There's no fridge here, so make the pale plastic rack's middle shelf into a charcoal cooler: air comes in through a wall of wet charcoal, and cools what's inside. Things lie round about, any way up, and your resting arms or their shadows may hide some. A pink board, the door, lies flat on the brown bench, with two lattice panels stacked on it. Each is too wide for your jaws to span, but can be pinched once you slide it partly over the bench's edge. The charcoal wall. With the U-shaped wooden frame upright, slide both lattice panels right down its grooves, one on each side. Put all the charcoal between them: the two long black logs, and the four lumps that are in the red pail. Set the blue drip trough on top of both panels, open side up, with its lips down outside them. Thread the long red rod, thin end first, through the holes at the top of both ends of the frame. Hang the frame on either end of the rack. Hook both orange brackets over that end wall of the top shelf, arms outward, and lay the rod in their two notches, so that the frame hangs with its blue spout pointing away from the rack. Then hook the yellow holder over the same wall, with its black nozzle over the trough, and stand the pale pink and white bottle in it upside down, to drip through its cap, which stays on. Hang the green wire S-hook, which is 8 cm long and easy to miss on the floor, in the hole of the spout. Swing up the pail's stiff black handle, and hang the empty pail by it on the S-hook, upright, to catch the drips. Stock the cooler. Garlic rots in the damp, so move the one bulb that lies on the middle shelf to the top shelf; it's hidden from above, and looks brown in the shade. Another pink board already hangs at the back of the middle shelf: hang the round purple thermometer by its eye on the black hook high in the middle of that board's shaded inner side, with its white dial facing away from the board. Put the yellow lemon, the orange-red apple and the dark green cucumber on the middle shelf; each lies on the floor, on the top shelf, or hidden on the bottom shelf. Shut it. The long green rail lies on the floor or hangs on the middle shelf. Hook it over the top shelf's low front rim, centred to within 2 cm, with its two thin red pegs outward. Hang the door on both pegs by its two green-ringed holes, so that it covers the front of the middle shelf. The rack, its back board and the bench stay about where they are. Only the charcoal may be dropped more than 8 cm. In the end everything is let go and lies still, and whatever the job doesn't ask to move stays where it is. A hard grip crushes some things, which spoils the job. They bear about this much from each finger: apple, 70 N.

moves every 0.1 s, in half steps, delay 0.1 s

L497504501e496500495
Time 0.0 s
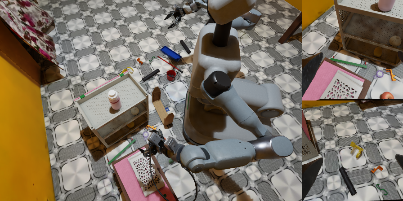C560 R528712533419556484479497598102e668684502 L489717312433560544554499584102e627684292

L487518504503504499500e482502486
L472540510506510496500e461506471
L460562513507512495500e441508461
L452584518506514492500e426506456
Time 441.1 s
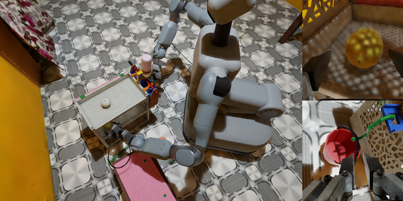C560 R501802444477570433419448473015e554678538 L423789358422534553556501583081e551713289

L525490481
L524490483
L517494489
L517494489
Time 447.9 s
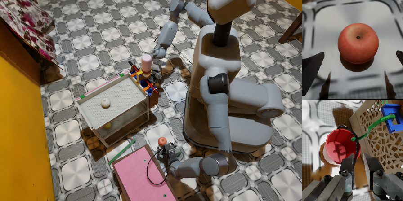C560 R501802444477570433419448473015e554678538 L524834339479567571596500528098e578701279

L498514513
L499520515
L496520521
L496518516
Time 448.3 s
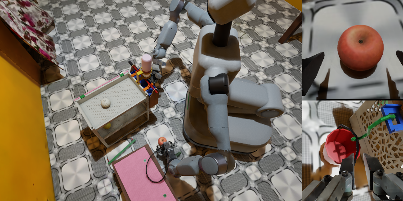C560 R501802444477570433419448473015e554678538 L523837343479567571596500528098e579705281

L496518516e512524515
L497520519e512526515
L494512512
L497504501
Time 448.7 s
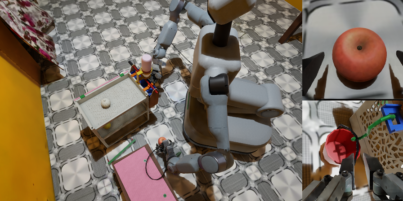C560 R501802444477570433419448473015e554678538 L522840346479567572596500528098e580709284

hold
L502502496500500500460
L501502498500500500460
L503502499498500499460
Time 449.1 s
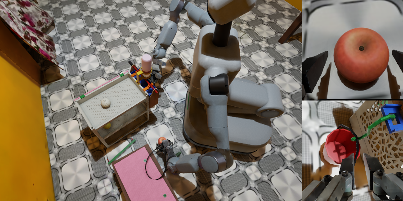C560 R501802444477570433419448473015e554678538 L522840346479567572596500528070e580709284

L500500500500500500460
L500500500500500500460
L500500500500500500460
L502500501500500500460
